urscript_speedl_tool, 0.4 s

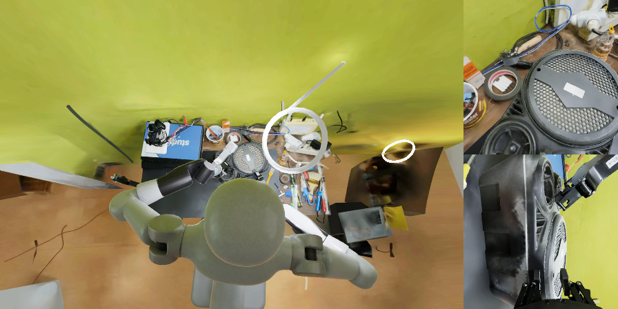R 135 1187 350, -47 33 82, -10 -94 32, 29. L -2 1192 405, 40 81 43, 73 0 -68, 0. Camera 1317, 1 93 36, 100 -1 0

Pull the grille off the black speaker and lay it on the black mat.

speedl(in_tool([0.002, 0.019, -0.001, 0.00, 0.00, 0.00]), a=5) # right
rq_move(145) # right
speedl(in_tool([0.000, 0.000, 0.000, 0.00, 0.00, 0.00]), a=5) # left
rq_move(255) # left
